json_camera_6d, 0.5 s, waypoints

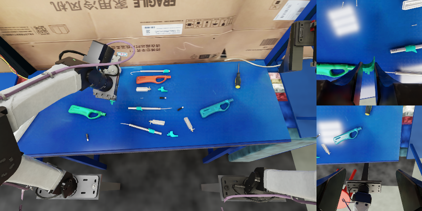R 354 -95 455, 1 -8 100, 100 0 -1, 87. L -175 -32 705, 12 7 99, 98 16 -13, 19. Camera 702, -1 -41 -91
{"right": {"position": [0.354, -0.095, 0.455], "rotation": [0.003, -0.996, -0.084, 1.000, 0.004, -0.014], "gripper": 0.087}, "left": {"position": [-0.175, -0.032, 0.705], "rotation": [0.164, -0.985, 0.055, 0.979, 0.156, -0.131], "gripper": 0.019}}

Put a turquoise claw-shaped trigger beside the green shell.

{"right": {"position": [0.354, -0.095, 0.455], "rotation": [0.003, -0.996, -0.084, 1.000, 0.004, -0.014], "gripper": 0.087}, "left": {"position": [-0.244, 0.021, 0.677], "rotation": [-0.008, -1.000, -0.020, 0.997, -0.007, -0.079], "gripper": 0.000}}
